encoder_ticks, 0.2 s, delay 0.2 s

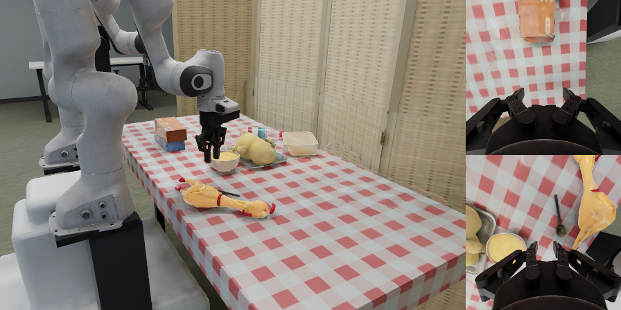R joints 28 -10 -23 -165 -9 155 34, 346 -205 98, -1 0 -100, -91 -42 1, 36. L joints 19 -4 13 -144 2 139 84, 389 490 171, -1 0 -100, -99 15 1, 85. Camera -124 -1156 501, 47 81 -35, 87 -50 -1
2372,1934,1782,172,1940,3807,2434,36,2263,2000,2195,413,2068,3631,3002,85

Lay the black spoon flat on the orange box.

2316,1899,1728,136,1880,3821,2303,36,2263,2000,2195,413,2068,3631,3002,85
